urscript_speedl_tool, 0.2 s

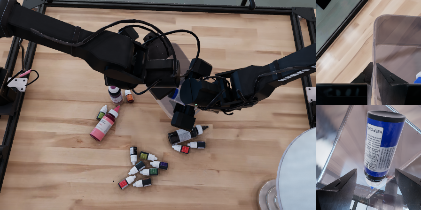R 52 691 319, -55 72 42, -32 29 -90, 49. L -13 612 383, 26 70 67, 62 41 -67, 3. Camera 756, 0 93 38, 100 -1 0

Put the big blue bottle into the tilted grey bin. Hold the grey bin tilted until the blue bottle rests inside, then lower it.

speedl(in_tool([-0.011, 0.003, -0.101, 0.00, 0.00, 0.00]), a=5) # right
rq_move(96) # right
speedl(in_tool([0.000, 0.000, 0.000, 0.00, 0.00, 0.00]), a=5) # left
rq_move(255) # left
